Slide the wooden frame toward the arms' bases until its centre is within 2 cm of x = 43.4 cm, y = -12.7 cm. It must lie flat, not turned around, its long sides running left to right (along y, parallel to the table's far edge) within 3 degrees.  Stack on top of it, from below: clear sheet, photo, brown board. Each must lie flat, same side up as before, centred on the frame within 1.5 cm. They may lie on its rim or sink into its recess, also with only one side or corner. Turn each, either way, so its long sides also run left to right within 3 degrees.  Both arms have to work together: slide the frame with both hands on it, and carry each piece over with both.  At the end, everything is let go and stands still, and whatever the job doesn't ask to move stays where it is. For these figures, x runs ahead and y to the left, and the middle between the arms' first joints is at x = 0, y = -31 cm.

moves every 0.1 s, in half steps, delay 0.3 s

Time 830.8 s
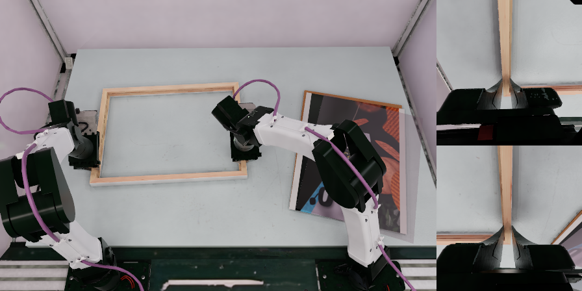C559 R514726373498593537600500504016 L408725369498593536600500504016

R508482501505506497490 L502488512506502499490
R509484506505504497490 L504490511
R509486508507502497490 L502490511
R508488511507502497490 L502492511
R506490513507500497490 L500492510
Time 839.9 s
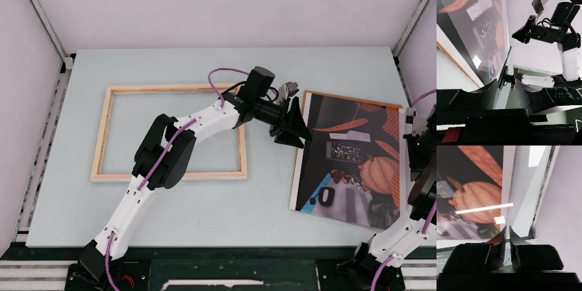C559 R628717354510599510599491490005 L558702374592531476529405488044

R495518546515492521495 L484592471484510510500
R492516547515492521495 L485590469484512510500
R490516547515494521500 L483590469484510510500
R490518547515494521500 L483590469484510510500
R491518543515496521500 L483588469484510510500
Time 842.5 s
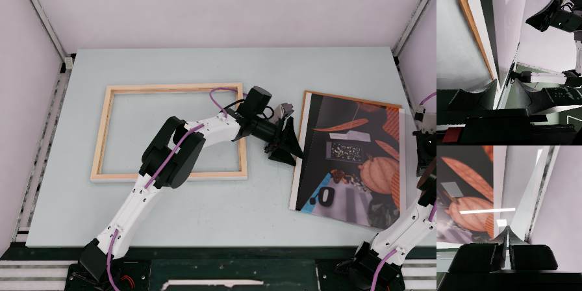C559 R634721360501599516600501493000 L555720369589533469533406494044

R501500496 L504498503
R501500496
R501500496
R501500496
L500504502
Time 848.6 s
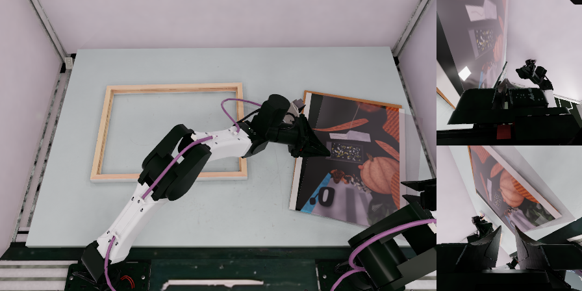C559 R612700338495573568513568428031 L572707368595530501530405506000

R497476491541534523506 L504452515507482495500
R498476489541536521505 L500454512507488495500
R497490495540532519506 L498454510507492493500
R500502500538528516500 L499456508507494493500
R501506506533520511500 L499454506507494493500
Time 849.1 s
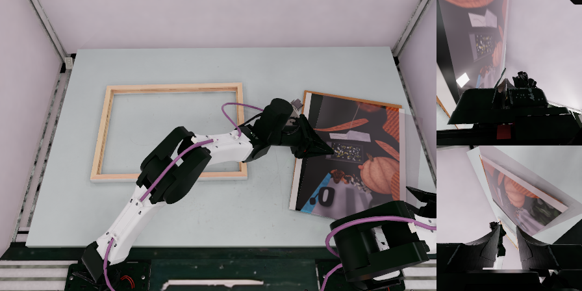C559 R612701334506558581480580444041 L574706369594532513531405509000

R504504511526512504500 L499458504507496493500
R508498511519506497500 L500468502505498495500
R510496512515502494500 L500488500
R508496511513500494500 L500508498
R504498513513498494500 L500518498
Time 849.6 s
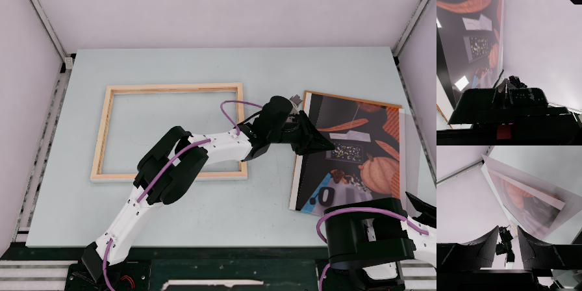C559 R612706333514550585463583457043 L574700370594529516528404507000

R502500512513498496500 L500518498
R500500512513498496500 L500516498
R500494510513498496500 L500516498
R500488510511496496500 L500516498
R498484510511496496500 L500516500
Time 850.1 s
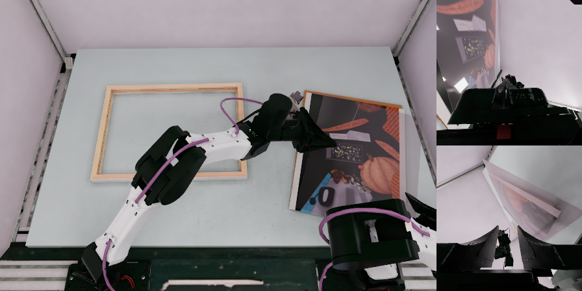C559 R613709334516549586463583459043 L574698371595527516526404505000

R496482510511496496500 L500516500
R497482508511496496500 L500516500
R495484507511496496500 L500514500
R495486505509496495500 L500514500
R497488504507496497500 L500514500
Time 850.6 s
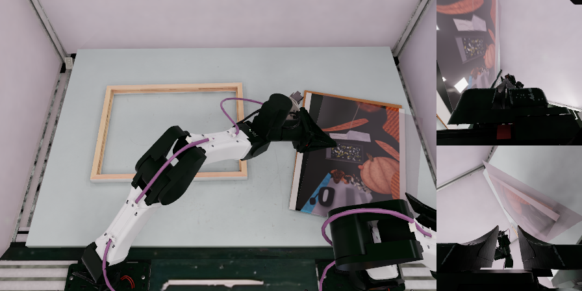C559 R614710334517548586463584460043 L574698371595527516526404505000

R498492502 L500512500
R500496502 L500508500
hold
hold
hold
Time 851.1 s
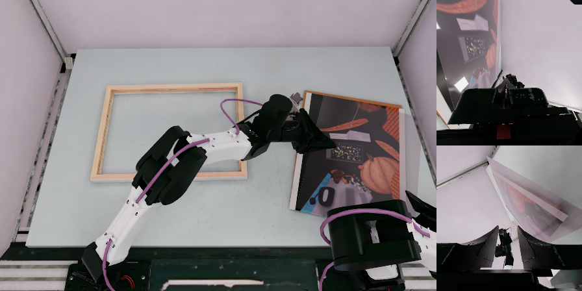C559 R613708335516544588465586463043 L574700370595528516528404506000

hold
R503500505495496495500 L498498500502502500514
R504500513489490490500 L496498501502502500506
R506500523481482483500 L492498501502506500506
R518498529472480475500 L488496500502510500500
R527498533467478468493 L482496499502514500500
R533502534465480468493 L480496501502516500500
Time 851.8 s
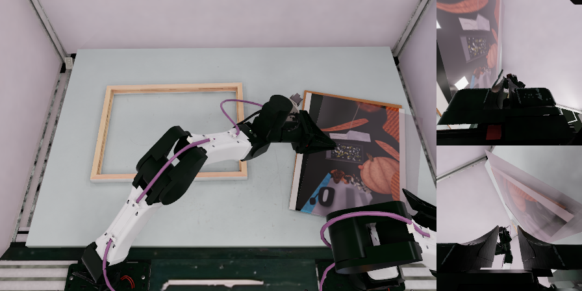C559 R611708337511544589468586461043 L573700370594529516528404507006

R533508532463482468492 L479494503504518501506
R533510532463482466500 L476492508504516499506
R536508530464480462495 L473488514506516499507
R536508530464478460500 L475486514507516497500
R534512528464478460494 L478486511507518497505
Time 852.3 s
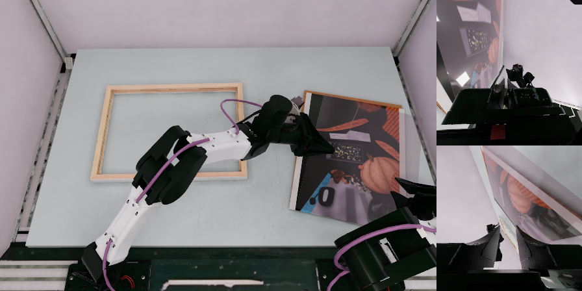C559 R611707345499558582494581442035 L572702368595531508530405507009

R530514525466476462500 L478486509507518497500
R529514523466474462494 L478490509506518499505
R531512523466474460500 L476494508506518499500
R531510523468472460495 L476496510506518499506
R531510523468470458500 L476496510504518499500
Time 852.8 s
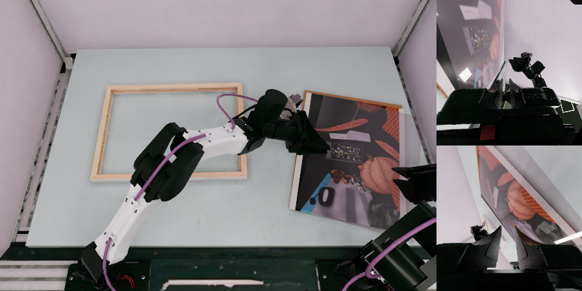C559 R612707353496569572520571432029 L569701368595531501531405505014

R541512523468470460494 L476498508504518499505
R547514522468470458500 L474500508505518497500
R557516522470468459494 L474502508505518497505
R560516520472466459500 L474504508505518497500
R564516521472464459495 L474506510505518497506
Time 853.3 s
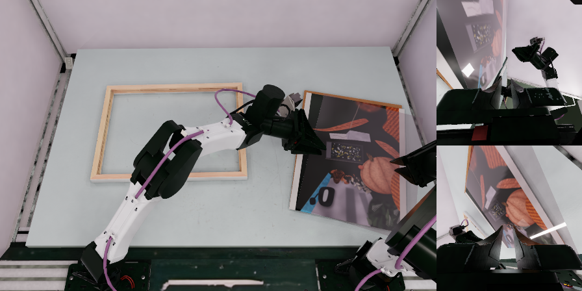C559 R615708361495581558550553431020 L566703368594532493532405502022

R564514521472464459500 L474506508505518497500
R564514521472462459495 L474508508505518497506
R562514518472462459500 L474510508505518497500
R562514518472462459495 L474514508505518497505
R562514518470462459500 L472518508505518497500
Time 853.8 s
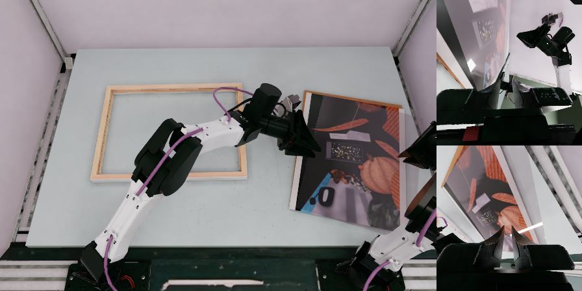C559 R623711368498588547574533441014 L563706368593533485533406499029

R560518518472462459500 L472520508505516497500
R558522520472460459500 L473520506505516497500
R554526517472460459500 L475518506503516496505
R552526517474462461500 L478516509503516494505
R545518509479472466500 L480506509503512494500
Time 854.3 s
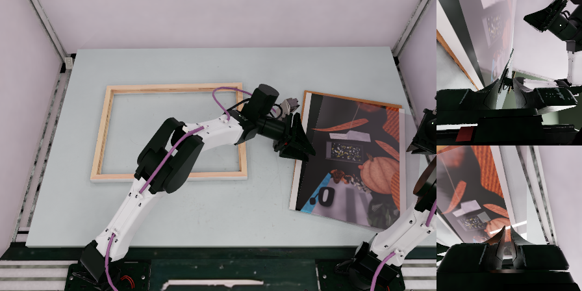C559 R630714374503593537589514458010 L561711368592534479534406497034

R543512507483478469495 L480504509503512494500
R543506507484482471495 L483500507503510494500
R542504513486482471500 L482500509503510494500
R540506513488484474500 L482502509503508494500
R535504508489488478500 L484500510503508494500
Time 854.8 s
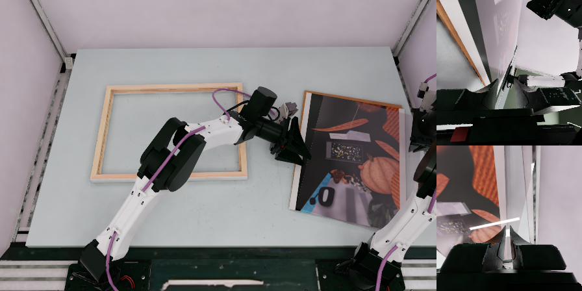C559 R635720378510596528598496479001 L559716367590534474534406495038

R535502508491490478496 L484498512503508494500
R539500512491490478500 L484496512503508494500
R536500514492490476500 L484498512501508494500
R533498511493492479500 L484494510501506494500
R530496505495496483500 L486492510501506494500
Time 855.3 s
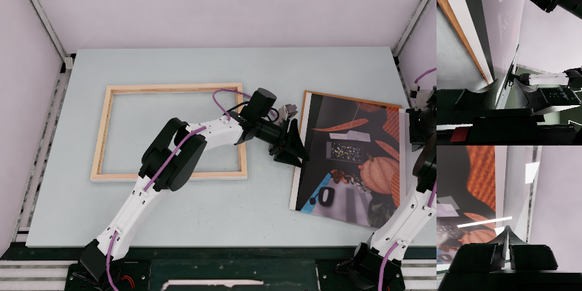C559 R637722380513596525599490489000 L558718367590535473534406494038

R528492503496500485500 L486488510501506494500
R528492501498502486500 L486488510501506494500
R528492501498504486500 L488488510501504494500
R528492501498504486500 L488488510501504494500
R524492500498504488500 L488490510501504494500
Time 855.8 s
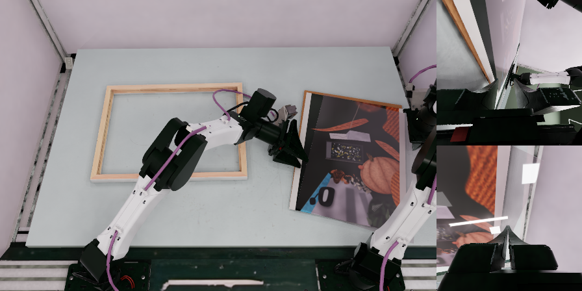C559 R638723381515596523599486495000 L558719367589535472534406493038

R518494501499502492500 L493490507
R512496500 L498496502
R504500499 L501500496
L503502494
L503504494
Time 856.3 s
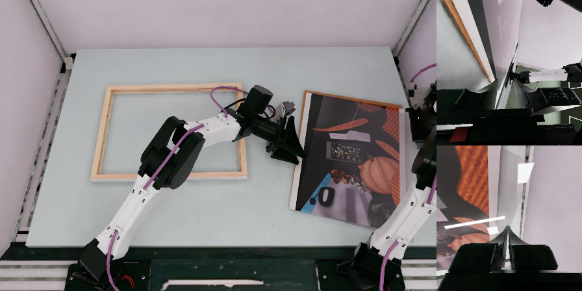C559 R641722382521595523598480494000 L556717369590532470531405492038

L503502496
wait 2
R498514500
R498524500 L502502500
R498526500
R495530495 L504502501
R493530491
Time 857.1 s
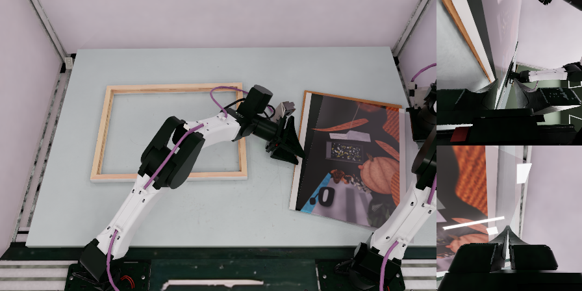C559 R641722382522595523598479494000 L556718369590532470531405492038

R492532489
R492532489 L504498501
R492534489 L504498501
R492534489 L506498501
R492530489 L506498501
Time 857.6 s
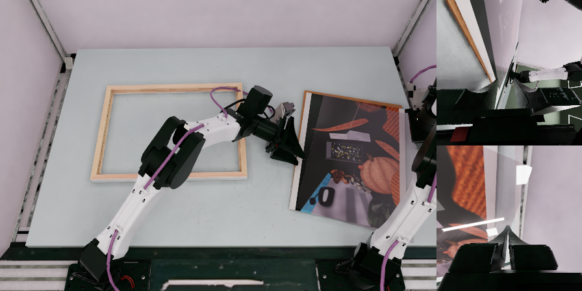C559 R642725383522595524598479494000 L556718369590532470531405493038

R490530488495500503500 L506498501
R490528486495500505500 L504498501
R490528486495500505500
R490528486495500505500
R488528486495500505500
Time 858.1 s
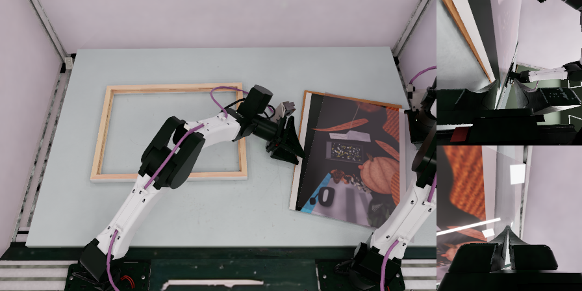C559 R642726383523594525597478493000 L556718369590532470531405493038

R488528486493500505500
R490524486493500505500
R490520484493500505500
R490520484493500505500
R490520484493500505500
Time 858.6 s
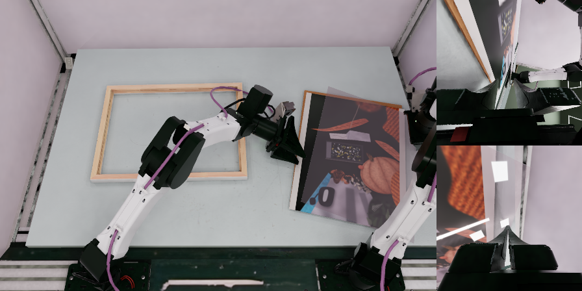C559 R642727384523594525597478493000 L556718369590532470531405493038

R488520486493500505500
R488520484493500507500
R488520484493500507500
R488520484493500507500
R486520486493500507500
R486520486493500507500
R488520486493500507500 L513500496
R488520484493500507500 L526498492
R488520484493500507500 L538498488498500498500
R488520486493500507500 L543498483
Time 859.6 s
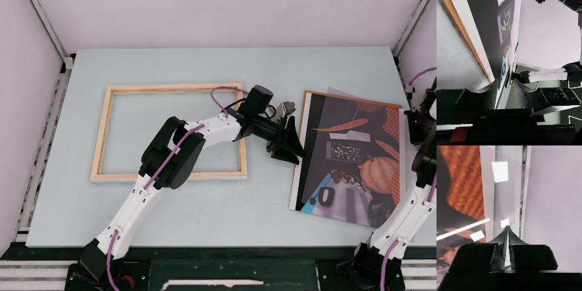C559 R643727384524594525597477493000 L556718369590532470531405493038

R486520486493500507500 L543500485497500495500
R486520486493500507500 L542498489
R488520486493500507500 L539492494497498493500
R488520484493500507500 L537488496497496491500
R488520486493500507500 L527480498496496489493
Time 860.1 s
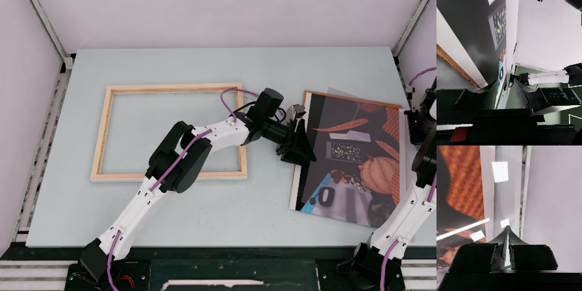C559 R643727384524594525597477493000 L564718366590530469529405492038

R486520486493500507500 L516476501494498487493
R486520486493500507500 L508476503496498489476
R488520484493500507500 L501480504497498493480
R486496484493502507500 L498492500499500496474
R485474483492502509500 L496500499498500498486
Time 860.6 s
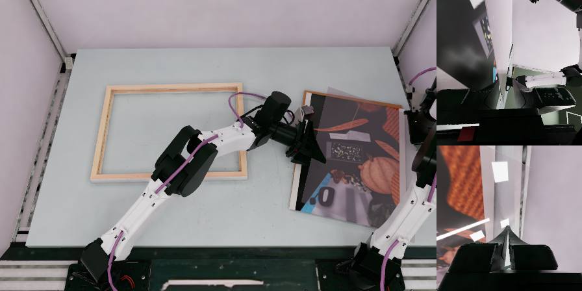C559 R643727384524594526597477493000 L570715365592524470524403494026

R478446476496508513514 L494502499498500498494
R476416472499514516506 L494504499
R474390475505518517505 L494508499
R478392484510516514500 L494508497
R481368491518522511500 L494496501
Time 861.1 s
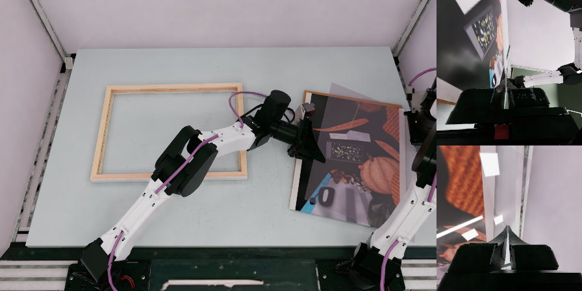C559 R642726381521595521598480493008 L571714366593522470521402494002

R481358491524528512500 L493484503
R478360486524530514500 L493478505
R471360479527536519506 L492462509
R462362471529542523506 L493446515
R453386466530546525506 L492432521
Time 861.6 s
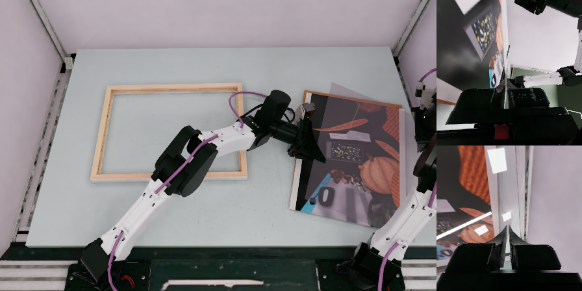C559 R638715376514597520598490481003 L571714366593522470521402494002

R447406465532548528500 L492422525
R439430464532548528505 L493430519
R435450461529546531500 L493440517503496496499
R440456468532548530506 L493452515503492496499
R447454475534548528500 L493454515505486497499
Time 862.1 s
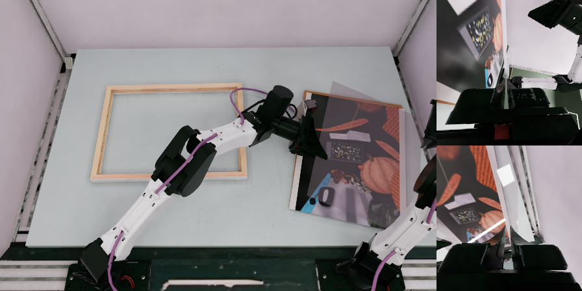C559 R632702369507595529590507456010 L572709367592524469524403497002

R451450480537548524505 L495450515507482497499
R452448482539548525500 L497442516507478497499
R452450484539548525505 L501438520504476499499
R454452482539548525500 L500440522504474499499
R462456484539546525506 L503442519504474499499
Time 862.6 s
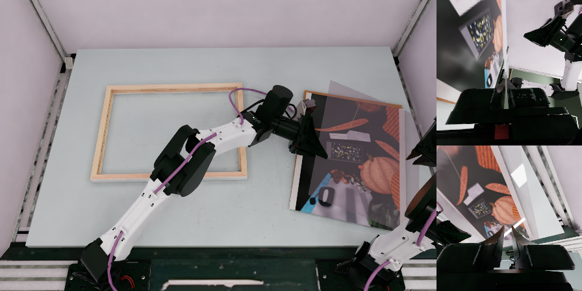C559 R621702359499593538571527435017 L571710367593525474525403498002

R470458483541544525500 L506444515504474499499
R483458483542544525506 L508444513502474498499
R489460482542542525500 L508446513502474498499
R491460482544540526506 L505446517502474498499
R493460483545536524500 L505446517502474498499
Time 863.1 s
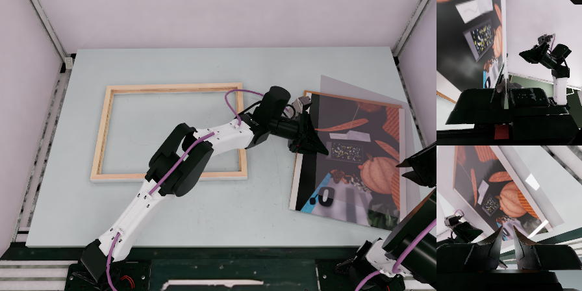C559 R614702351499585552543547423024 L572708369595527485527404499002

R491460482545534524506 L505446521502472498499
R491460480545534522500 L505446521502472500499
R491460480545534522506 L505448521502472500499
R491460478543532521500 L505448521502472500499
R491460478543532521506 L501450518502476500499
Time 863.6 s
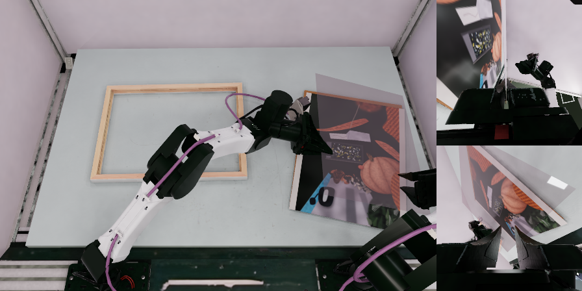C559 R613702344503574567511566426032 L574707369596528495528404501002

R489462478543530521500 L501452516502478498499
R486466475543530521505 L498454512502484498499
R484466475543528521500 L496454510503488496499
R483482481541526521506 L494454509503490496499
R484496489537520520500 L493454507501492496499
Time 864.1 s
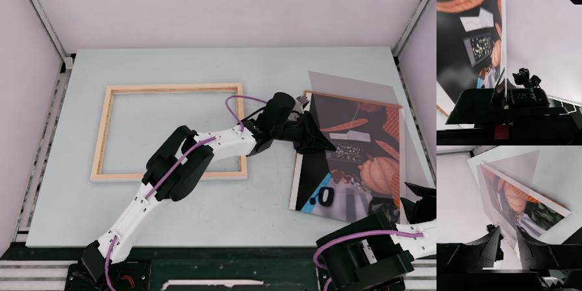C559 R614702337512562578485578440039 L576706371595529504529404504002

R483502495532514515500 L493454507503494496499
R491496505524506504500 L493454507503494496499
R500490510519500495500 L493456505503494496499
R504490513513498492500 L495462503
R506490513511498492500 L500468502505500495499
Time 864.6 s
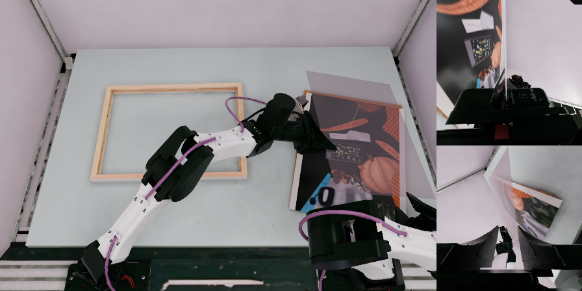C559 R612706332520551584461583459044 L576705371595530507530405505002

R504490513511496492500 L502474502505502495499
R504492513509496493500 L502484502505502495499
R504492513509496493500 L502488502505502497499
R504486511509496493500 L502486502505502497499
R505482509509498493500 L502488502505502497499
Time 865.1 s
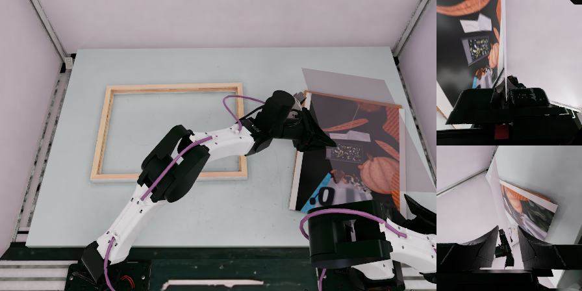C559 R612709333522548585461584463044 L575702372595530510530405507002

R505478507509498493500 L502488500505502497499
R501478508507496493500 L502488502505502497499
R501476508507496495500 L502488500505502497499
R499476508507496495500 L502488500505502497499
R499478506507496495500 L504488501505502497499
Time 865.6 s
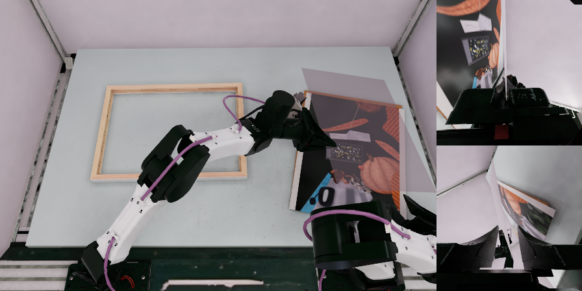C559 R612711333523548585461584463044 L575702372595530510530405507002

R501482504507498495500 L504488501
R502486502 L504488503
R504490501 L502492500
R504494501
R504496499
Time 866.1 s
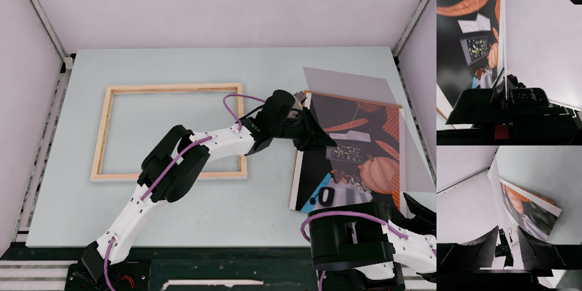C559 R612709334522545587462586465044 L575701372595530510529405506002

R504496499
R504498499
hold
hold
hold
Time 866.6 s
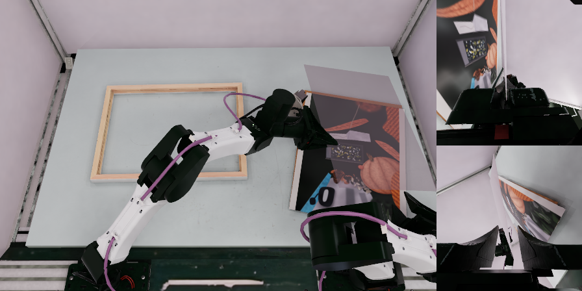C559 R612708334522544587463586466044 L575700372595529510528404504002

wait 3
R507504521
R512508538
R514510541
R520518536496508501500
R528520529494514501500
R526522529494512499500
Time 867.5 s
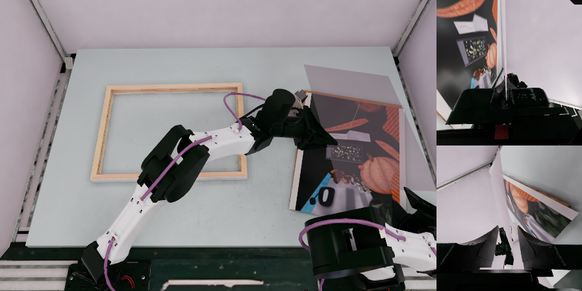C559 R612707338518542589465587466044 L575700372595529510528404504002

R522522524496512499500
R521522518496514499500
R520520515496512499500
R518518515494510497500
R516518515494510497500
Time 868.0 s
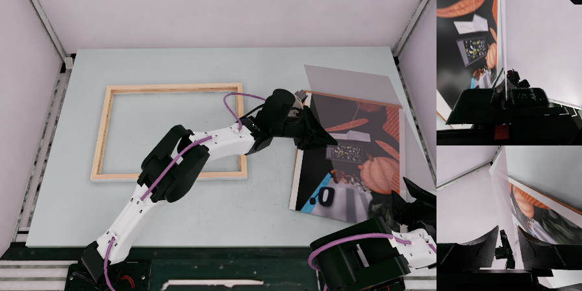C559 R614708344518543589464587465044 L575700372595529510528404504002

R514518514497510495500
R513516508496510497495
R512516502497508495495
R508516499496508497495
R506516499496506497495
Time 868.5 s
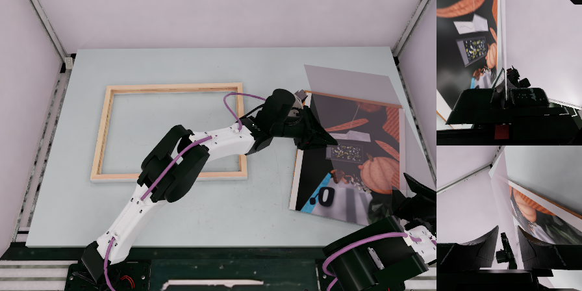C559 R615708347519544588462586466044 L575700372595529510528404504002

R505516497496506497495
R505516497496506497495 L500504500
R502514498496504497495 L500506500
R500510498496504499495 L500506500
R500506500498502500495 L498506500
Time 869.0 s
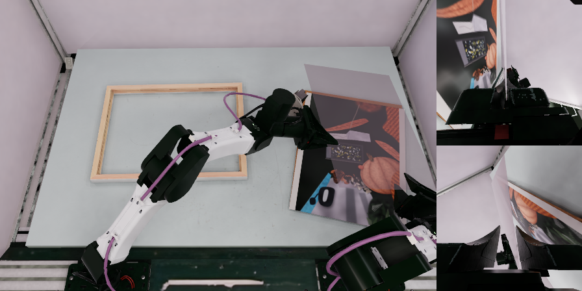C559 R616709348521543588462586466036 L575700372595528510528404504002

R500502498498502500495 L500506500
R500500500500500500495 L500506500
R500498500500500500495 L500504500
R498498500500498500495 L500504500
R498498500500498500495 L500504502
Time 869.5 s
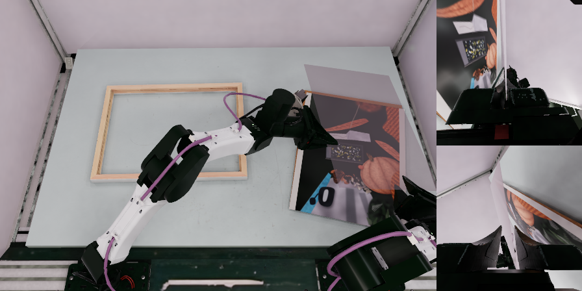C559 R617711347523545586462586465028 L575700372595528510528404504002

R498498500500498500495 L500504500
R498498500500498500495 L500504500
R498498500500498500495 L500504500
R500496500502498498495 L500504500
R500496502502498498495 L500504500
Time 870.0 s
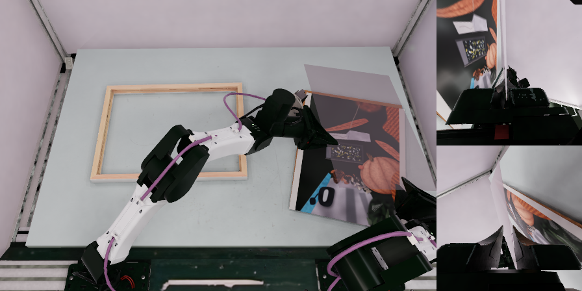C559 R617711347523545586462586465021 L575700372595528510528404504002

R502496502502500498495 L500504500
R502496502502500498495 L500506500
R502496502502500498495 L498506500
R502496502502500498495 L498506500
R502496502502500498495 L498508500
